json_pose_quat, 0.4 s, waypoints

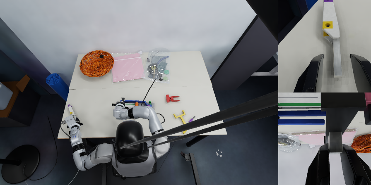R 345 80 110, 72 -6 -70, 9 100 0, 12. L 263 430 46, 78 38 -50, 44 -90 0, 30. Camera -104 -33 1046, 49 -1 -87, -5 -100 -2
{"right": {"position": [0.345, 0.080, 0.110], "rotation": [0.390, 0.039, 0.920, -0.018], "gripper": 0.012}, "left": {"position": [0.263, 0.430, 0.046], "rotation": [0.112, -0.845, -0.195, -0.485], "gripper": 0.030}}

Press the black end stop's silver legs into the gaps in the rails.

{"right": {"position": [0.345, 0.079, 0.108], "rotation": [0.382, 0.039, 0.923, -0.019], "gripper": 0.000}, "left": {"rotation": [0.112, -0.846, -0.190, -0.485], "gripper": 0.031}}
